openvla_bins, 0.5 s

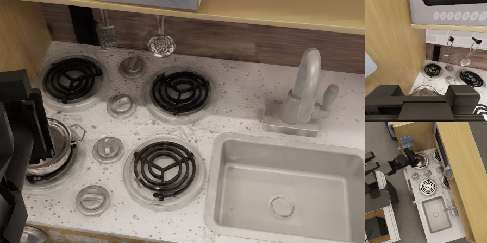R -226 6 673, -12 -57 81, 99 -12 7, 37. Camera 645, 0 -59 -80

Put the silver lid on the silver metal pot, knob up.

148 156 70 104 130 126 164
